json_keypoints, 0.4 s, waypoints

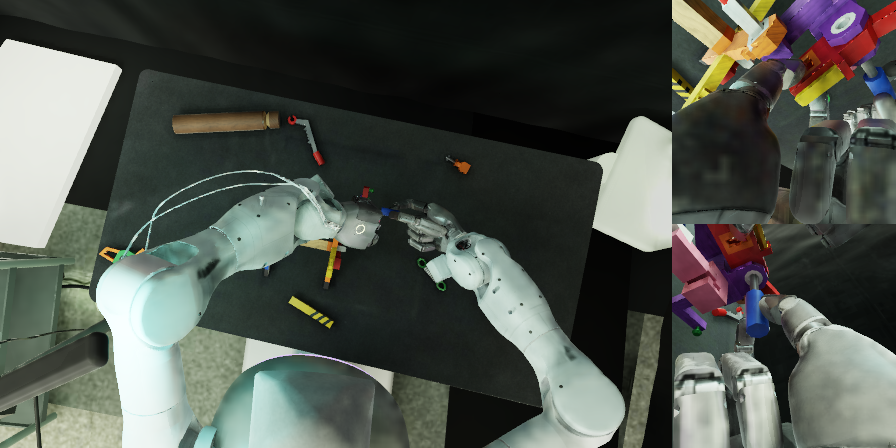R 473 -95 145, 1 100 1, -34 -1 94, 13, tips -45 -85 195, -43 -105 196, -27 -79 96, -7 -82 91, 12 -87 82. L 431 -25 158, 22 -4 -97, 2 -100 5, 12, tips -46 84 191, -48 107 193, -26 78 96, -7 82 92, 11 86 82. Camera 381 10 1287, 4 1 -100, 16 -99 0
{"right": {"points": [472.1, -215.1, 143.8, 478.9, -94.9, 129.7, 467.6, -95.3, 161.1], "thumb": [-45.3, -85.2, 194.9], "index": [-43.3, -105.5, 195.6], "middle": [-27.1, -78.7, 95.9], "ring": [-6.7, -81.7, 91.3], "little": [12.3, -87.0, 82.1]}, "left": {"points": [404.1, -20.2, 274.4, 431.4, -41.3, 158.4, 430.7, -9.4, 156.8], "thumb": [-46.3, 84.2, 191.1], "index": [-47.8, 107.3, 192.5], "middle": [-26.4, 78.4, 96.4], "ring": [-7.0, 81.7, 91.6], "little": [11.3, 86.2, 82.2]}}

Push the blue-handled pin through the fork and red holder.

{"right": {"points": [472.4, -213.3, 143.4, 476.8, -93.2, 135.9, 470.1, -93.4, 154.8], "thumb": [-45.3, -85.1, 195.0], "index": [-43.4, -105.5, 195.7], "ring": [-6.6, -81.6, 91.4]}, "left": {"points": [404.2, -20.4, 275.6, 431.2, -35.6, 159.2, 430.8, -15.7, 158.2], "thumb": [-46.7, 83.5, 191.5], "index": [-47.7, 107.0, 192.4], "middle": [-26.3, 78.3, 96.5], "ring": [-7.0, 81.6, 91.8]}}
